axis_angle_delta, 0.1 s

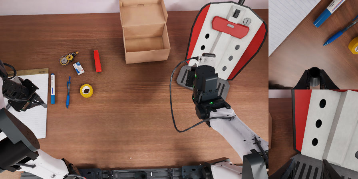R 386 -234 146, 84 -19 -50, -19 -98 7, 33. L 274 372 121, -2 -30 -95, 76 -63 18, 12. Camera 18 25 913, 35 -1 -94, -3 -100 0

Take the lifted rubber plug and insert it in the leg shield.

right position: -1.7 3.7 1.5; rotation: 0.10 -0.99 0.13 4.1; gripper: 3.4
left position: 1.4 -3.3 0.8; rotation: -0.30 -0.49 -0.82 7.0; gripper: 0.5
